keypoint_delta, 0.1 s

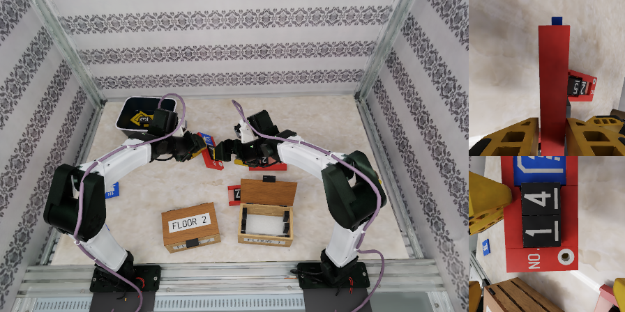R -46 761 501, -76 64 15, 65 71 27, 91. L -133 765 548, 59 70 40, 69 -69 20, 16. Camera 893, -2 83 56, 100 3 0

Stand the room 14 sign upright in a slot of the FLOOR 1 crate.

R500500500497497499502503502 L500500500493507498507493502
